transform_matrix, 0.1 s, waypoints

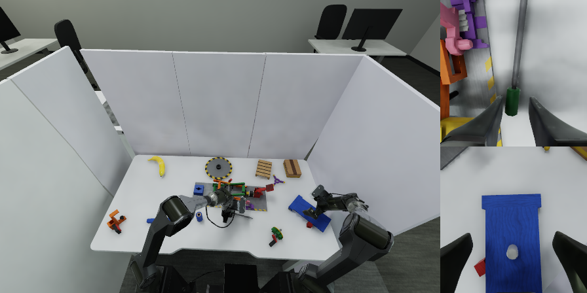R 323 -416 82, 32 32 -89, 71 -70 0, 99. L 295 -4 22, 11 -11 -99, -99 12 -12, 31. Camera -95 19 944, 68 4 -73, 5 -100 0
right matrix: 0.626 0.712 0.317 0.323 0.636 -0.702 0.321 -0.416 0.451 0.001 -0.893 0.082; gripper: 0.099
left matrix: -0.130 -0.985 0.109 0.295 -0.987 0.118 -0.113 -0.004 0.098 -0.122 -0.988 0.022; gripper: 0.031

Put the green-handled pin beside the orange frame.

right matrix: 0.627 0.712 0.316 0.324 0.636 -0.702 0.320 -0.416 0.450 0.001 -0.893 0.082
left matrix: -0.130 -0.984 0.119 0.297 -0.986 0.115 -0.122 -0.004 0.106 -0.133 -0.985 0.017; gripper: 0.003
